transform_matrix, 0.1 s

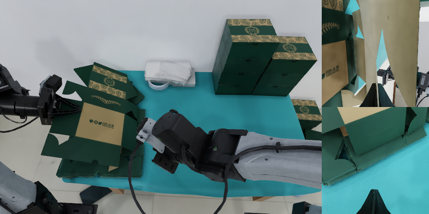R 185 43 106, 37 53 -76, 90 -42 14, 0. L 273 282 149, 18 -91 -38, 3 -38 92, 2. Camera -22 6 623, 55 5 -83, 5 -100 -3
right matrix: 0.244 0.898 0.366 0.185 0.736 -0.417 0.533 0.043 0.632 0.139 -0.763 0.106; gripper: 0.000
left matrix: 0.983 0.032 0.179 0.273 0.178 -0.380 -0.908 0.282 0.039 0.925 -0.379 0.149; gripper: 0.002

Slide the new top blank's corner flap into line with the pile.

right matrix: 0.190 0.769 0.611 0.149 0.750 -0.515 0.415 0.050 0.633 0.379 -0.675 0.109
left matrix: 0.984 0.088 0.156 0.280 0.178 -0.376 -0.909 0.274 -0.021 0.923 -0.385 0.157; gripper: 0.000
